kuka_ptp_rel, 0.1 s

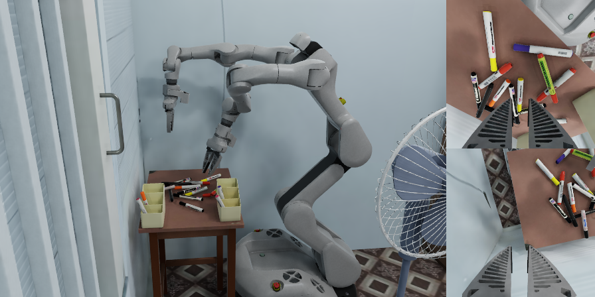R joints 49 -26 -123 -26 -14 78 43, 619 -297 228, 8 4 -100, 21 98 6, 32. L joints -44 4 124 -115 0 65 -58, 442 -7 97, 39 17 -91, -60 80 -11, 31. Camera 559 1782 870, -10 -93 -34, -99 11 0

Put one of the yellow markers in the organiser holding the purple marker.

L: PTP_REL {A1 0.24, A2 -1.34, A3 0.35, A4 1.64, A5 -0.02, A6 -0.55, A7 -0.57}
L: GRIP(31.8)
